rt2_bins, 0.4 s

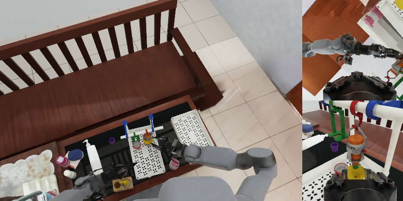R 443 49 128, 42 75 -52, 88 -48 2, 37. L 282 139 265, 41 -91 1, 67 29 -69, 0. Camera 65 52 1461, 44 -1 -90, -3 -100 -1

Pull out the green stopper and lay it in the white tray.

0 133 138 122 128 128 128 151 128 128 128 128 128 128 255
